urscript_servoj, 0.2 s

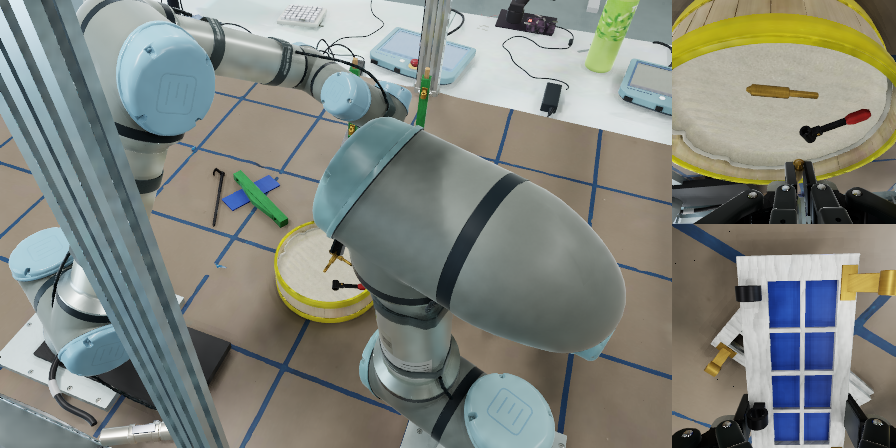R joints 72 -103 155 -161 -75 133, 370 -279 70, 34 16 -93, -52 85 -5, 71. L joints -119 -118 -92 -100 76 -15, 294 -17 99, -67 7 -74, -14 -99 2, 9. Camera -367 -279 928, 63 26 -73, 37 -93 0
servoj([1.2631, -1.7946, 2.7002, -2.8036, -1.3126, 2.3195]) # right
rq_move(54) # right
servoj([-2.0757, -2.0580, -1.6129, -1.7423, 1.3185, -0.2637]) # left
rq_move(229) # left

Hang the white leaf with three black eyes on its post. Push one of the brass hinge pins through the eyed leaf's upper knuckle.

servoj([1.2979, -1.7594, 2.7004, -3.0070, -1.1703, 1.8848]) # right
rq_move(170) # right
servoj([-2.0618, -1.9244, -1.5488, -1.6566, 1.3959, -0.1802]) # left
rq_move(255) # left
